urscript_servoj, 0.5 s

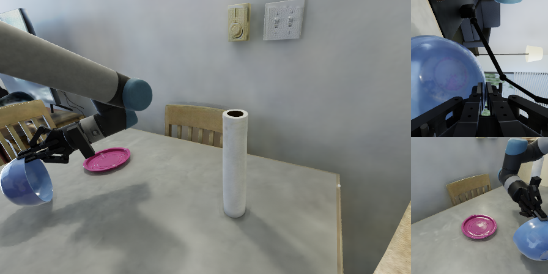R joints -186 -47 77 -43 -65 95, 455 188 170, -83 52 -20, -17 11 98, 5. Camera 295 -477 425, 77 47 -43, 49 -87 -6
servoj([-3.2541, -0.8169, 1.3519, -0.7531, -1.1375, 1.6666])
rq_move(240)

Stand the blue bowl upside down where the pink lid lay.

servoj([-3.2647, -0.5206, 1.1609, -0.3934, -1.1455, 1.4690])
rq_move(255)
